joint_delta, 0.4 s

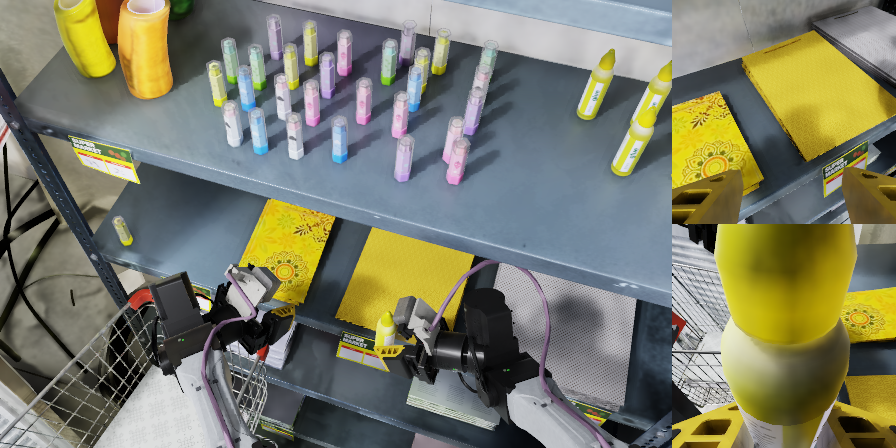R joints 31 76 38 7 -48 -24, 229 59 168, 10 93 -36, 99 -11 -1, 28. L joints 38 55 35 -32 63 50, 256 240 183, 77 -52 -37, -57 -82 -1, 51. Camera -223 32 1124, 56 13 -82, 23 -97 0

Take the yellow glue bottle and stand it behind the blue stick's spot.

R500500500500500500489 L336485578259552646501
